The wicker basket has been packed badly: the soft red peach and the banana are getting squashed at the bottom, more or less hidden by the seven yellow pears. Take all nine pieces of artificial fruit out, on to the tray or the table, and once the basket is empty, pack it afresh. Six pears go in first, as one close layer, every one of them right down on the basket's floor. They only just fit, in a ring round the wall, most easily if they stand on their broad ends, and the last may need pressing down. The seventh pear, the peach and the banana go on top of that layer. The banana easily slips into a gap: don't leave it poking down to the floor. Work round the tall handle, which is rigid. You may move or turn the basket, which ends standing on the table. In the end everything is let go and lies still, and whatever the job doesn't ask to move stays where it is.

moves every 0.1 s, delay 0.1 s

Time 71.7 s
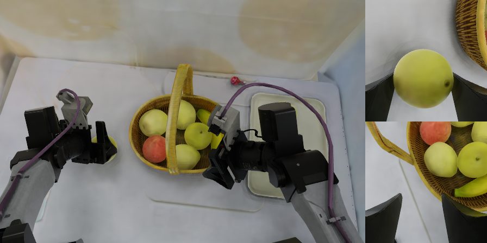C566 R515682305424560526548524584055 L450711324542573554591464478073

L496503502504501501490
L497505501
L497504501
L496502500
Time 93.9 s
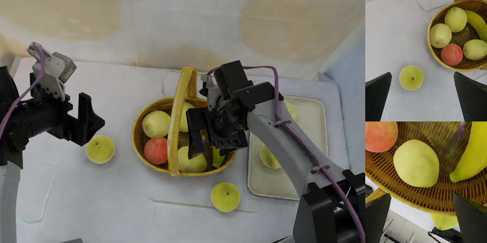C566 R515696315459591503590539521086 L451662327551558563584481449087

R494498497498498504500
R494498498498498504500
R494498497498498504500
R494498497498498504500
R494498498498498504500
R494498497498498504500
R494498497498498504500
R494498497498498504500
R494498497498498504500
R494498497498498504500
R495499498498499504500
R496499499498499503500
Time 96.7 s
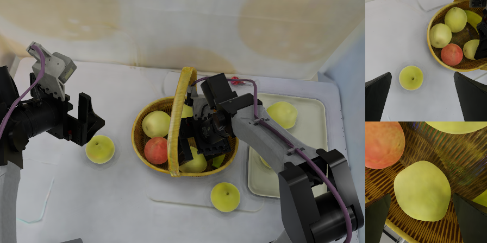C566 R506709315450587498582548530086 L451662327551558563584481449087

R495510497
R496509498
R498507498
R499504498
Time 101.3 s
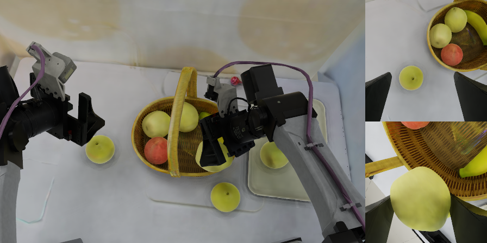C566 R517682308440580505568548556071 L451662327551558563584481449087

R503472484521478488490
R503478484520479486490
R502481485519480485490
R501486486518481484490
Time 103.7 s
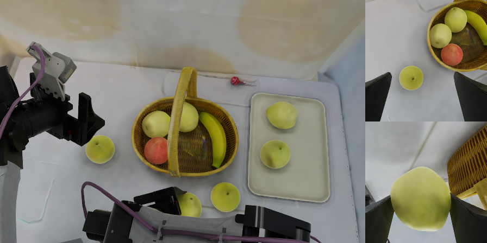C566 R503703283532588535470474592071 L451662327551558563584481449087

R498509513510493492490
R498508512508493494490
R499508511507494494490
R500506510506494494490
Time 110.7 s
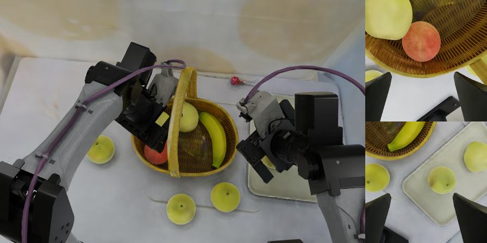C566 R547672314466579551577492563086 L482692323533594503572477435087

R495472517506503522500 L496513496496499503500
R495472516507503520500 L496513496496499503500
R497472515507504520500 L497513496496499503500
R500472516506506519500 L497513496496499503500
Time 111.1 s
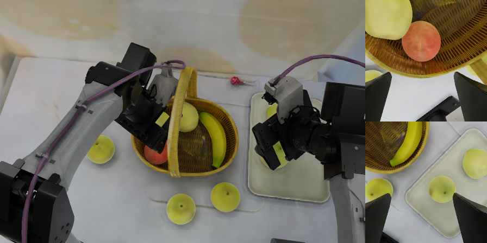C566 R549669318459573555581502559086 L482692323533594503572477435087

R496475511505503515500 L497513496496499503500
R496476510505503514500 L496513496496499503500
R497476511506503513500 L497513496496499503500
R499476511506504513500 L497511497497499502500
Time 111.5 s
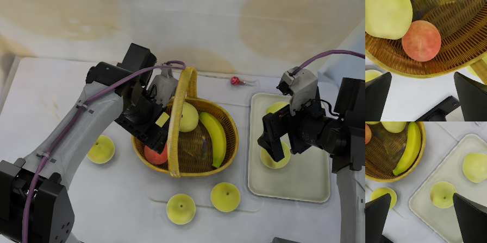C566 R551667321454568558584510554086 L482693322532595502573476436087

R499476510505503512500 L498509497
R498477508505502510500 L498508497
R498477509505502510500 L498507497
R499477509505503510500 L498507498
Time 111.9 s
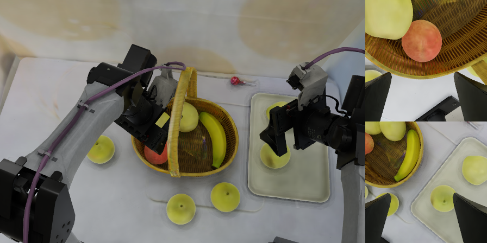C566 R551667322453565559585515551086 L482693322532595502573476436087

R499478508505502509500 L498507498
R498479506505501508500 L498507498
R497479505505500506500 L498507498
R497479505506500505500 L498507498
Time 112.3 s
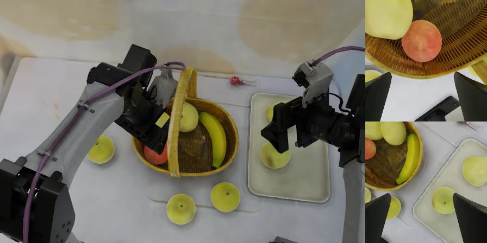C566 R552666323452563560585518549086 L482693322532595502573476436087

R497479505506500505500 L498507498
R497480504505500505500 L498505499
R497480503505500505500 L499502499
R497481504505500504500
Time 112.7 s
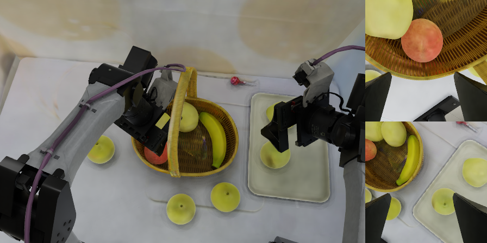C566 R552666324452563561585518549086 L481695322531595501573476437087

R497481504505500504500
R497481503505500504500
R497481503505500504500
R497481504505500504500
R497481504505500504500
R497481504505500504500
R497481503505500504500
R497481503505499504500
R498483503505499504500
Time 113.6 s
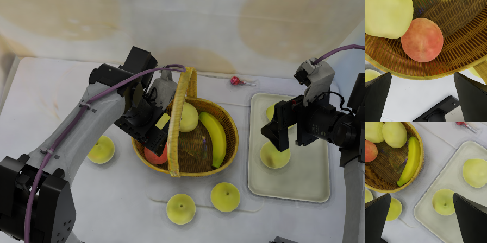C566 R552665324451562561585519549086 L481695321531595500574476437087

R498485502504500503500
R498487502504500503500
R498487502504500503500
R498487502503499502500
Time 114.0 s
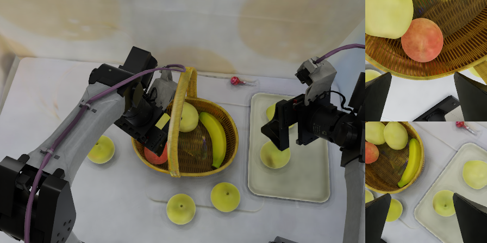C566 R552664324451561562585519549086 L481695321531595500574476437087

R498488501503499502500
R498488501503499502500
R498489501503499503500
R498489501503499503500
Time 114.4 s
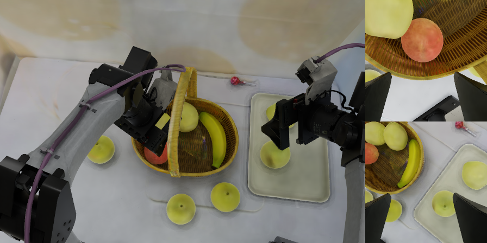C566 R552664324451561562585519549086 L481695321531595500574476437087

R498489501503499503500
R498489501503500502500
R498489501503500502500
R499490500502500502500
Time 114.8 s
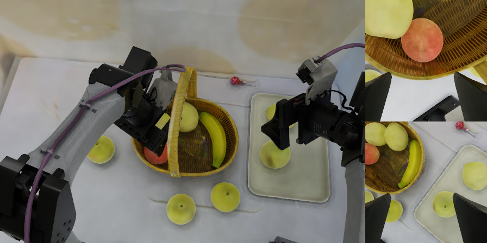C566 R552663324450561562585519549086 L481695321531595500574476437087

R499490500502500502500
R498490501502500502500
R498491500
R498492500
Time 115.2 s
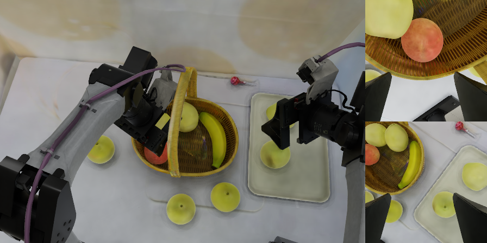C566 R552663325450560563585519549086 L481695322531595501574476437087

R498492500
R498492500 L503509500500499501500
R498492500 L507517499501498501500
R498492500 L509526497500497502500
R498492500 L509527495499496502500
R498492500 L506521496499496502500
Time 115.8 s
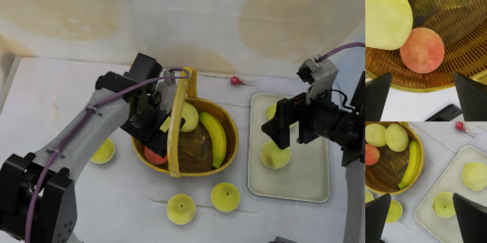C566 R552663325450560563585519549086 L484702322531595504575478437087

R499494500 L504519497498497502500
R499496499 L504517499498498502500
R500498499 L503517499
R500498499 L502516497
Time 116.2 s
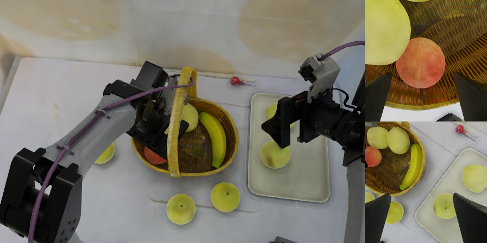C566 R551661325449559563585520550086 L486707322530595504576479439087

R500498499 L501513497
L500513497
L500513498
L499514498
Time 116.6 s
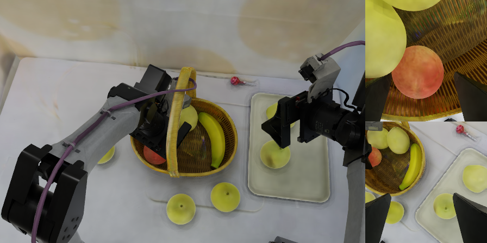C566 R551661325449559563584520550086 L488710322531595505576478439087

L499514497
L498512497498499502500
L497510496498499502500
L497508496497500502474
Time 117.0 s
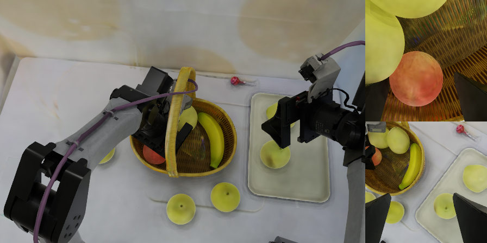C566 R551661325449559563585520550086 L488711322531595506576479439087

L496508496497500502474
L497506497498500502485
L498505497498500502493
L498504497498500502494
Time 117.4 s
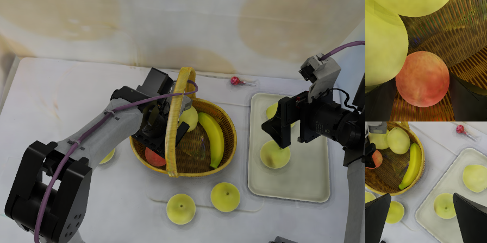C566 R551661325449559563585520550086 L488712322530595505576479439067

L497505497498500502494
L497504497498500501504
L497504497
L498504497
L498504497
L498504497
L498504497
L498504497
L498504497
L498504497
L498504497
L498504497
L499503497
L499503497
L499503497
L499503498
L499503498
L499503497
L499502497
L498502498
L498502498
L499502498
L499502497
L499502497
L499503497
L499502498
L501498497498498497490
L503494496497496494490
L508485494495493488490
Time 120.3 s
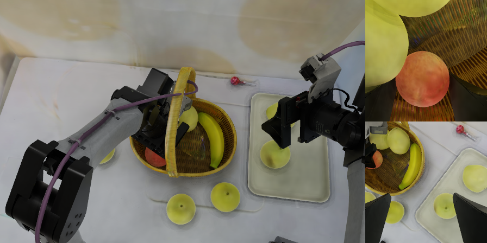C566 R551661325449558563585520550086 L488712322530595504577478440066

L512477493493489482490
L514466494493487480490
L515457496494486479490
L508446504496486485490
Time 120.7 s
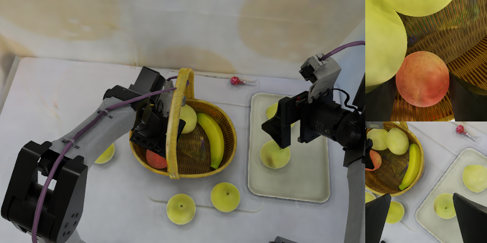C566 R551661325449558563585520550086 L489709320542591500580463452066

L501437511498486490490
L487435528503491497490
L474436540507495502490
L468453545510501503490
